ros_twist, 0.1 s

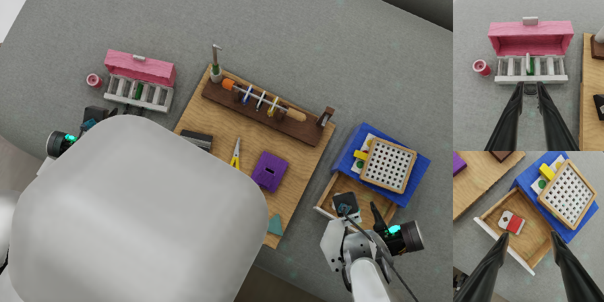R 257 -209 126, 60 19 -78, 67 -65 35, 40. L 210 207 82, 83 19 -53, 26 -96 5, 15. Camera 114 -53 1007, 14 8 -99, 49 -87 0

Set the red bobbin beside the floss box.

right_twist: {linear: {x: 0.032, y: 0.014, z: -0.004}, angular: {x: -0.77, y: 0.48, z: 0.79}}
right_gripper: {position: 0.041}
left_twist: {linear: {x: 0.000, y: 0.000, z: 0.000}, angular: {x: 0.00, y: 0.00, z: 0.00}}
left_gripper: {position: 0.016}
